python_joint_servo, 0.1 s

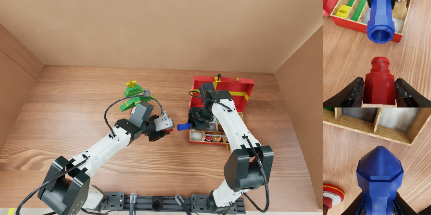R joints 10 107 89 -74 -19 85, 328 -144 134, -8 34 -94, -97 -24 0, 27. L joints -31 94 59 -20 32 35, 300 -29 140, 16 -69 -71, -97 -24 1, 26. Camera 54 -19 862, 45 2 -89, 3 -100 -1
right.servo_j([0.172, 1.867, 1.549, -1.287, -0.333, 1.480])
right.gripper.move(0.027)
left.servo_j([-0.540, 1.632, 1.034, -0.351, 0.563, 0.610])
left.gripper.move(0.026)

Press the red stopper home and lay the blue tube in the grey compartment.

right.gripper.move(0.000)
left.servo_j([-0.589, 1.682, 1.102, -0.346, 0.535, 0.587])
left.gripper.move(0.000)
